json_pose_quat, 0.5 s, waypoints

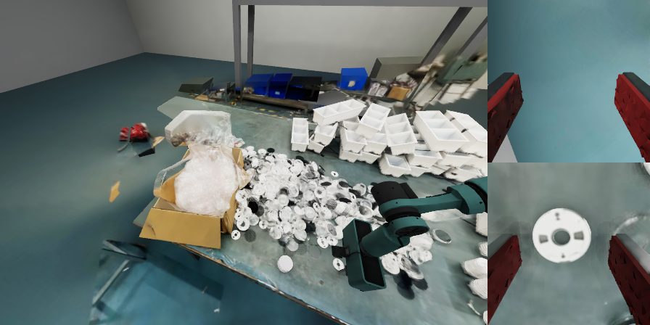R 508 -310 25, 0 0 -100, 95 -30 0, 45. L 504 724 290, 7 73 -68, 25 -67 -70, 46. Base. Camera 390 -1 600, 70 0 -72, 0 -100 0
{"right": {"position": [0.508, -0.310, 0.025], "rotation": [0.001, 0.807, 0.590, 0.000], "gripper": 0.045}, "left": {"position": [0.504, 0.724, 0.290], "rotation": [0.392, -0.911, -0.103, -0.081], "gripper": 0.046}, "base": [0.000, 0.000, 0.000]}

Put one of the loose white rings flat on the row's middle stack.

{"right": {"position": [0.507, -0.307, 0.019], "rotation": [0.000, 0.805, 0.593, 0.002]}, "left": {"gripper": 0.045}}
